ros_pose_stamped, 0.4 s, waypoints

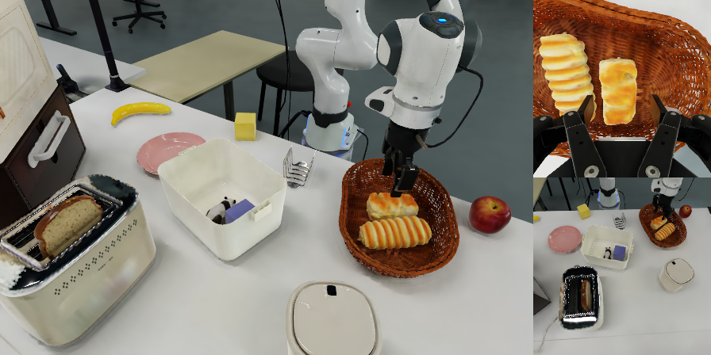R 364 335 102, -2 -1 -100, -81 -59 2, 69. Camera 1011 460 626, -62 -44 -65, -58 81 0
pose: {position: {x: 0.3637, y: 0.3350, z: 0.1020}, orientation: {x: 0.892, y: -0.451, z: -0.008, w: 0.010}}
gripper: {position: 0.0687}

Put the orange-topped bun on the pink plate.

pose: {position: {x: 0.3575, y: 0.3501, z: 0.0865}, orientation: {x: 0.902, y: -0.432, z: -0.002, w: 0.001}}
gripper: {position: 0.0681}
